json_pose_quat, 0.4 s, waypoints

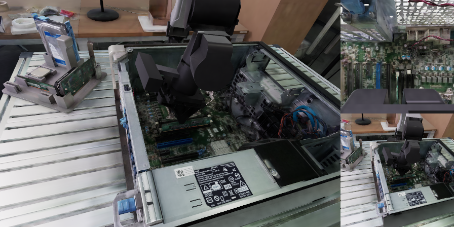R 409 126 67, 21 -23 -95, -84 -54 -5, 0. Camera 723 143 398, -69 -11 -71, -27 96 11
{"arm": {"position": [0.409, 0.126, 0.067], "rotation": [0.051, 0.866, -0.475, 0.147], "gripper": 0.000}}

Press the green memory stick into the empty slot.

{"arm": {"position": [0.410, 0.126, 0.061], "rotation": [0.054, 0.864, -0.477, 0.149], "gripper": 0.023}}
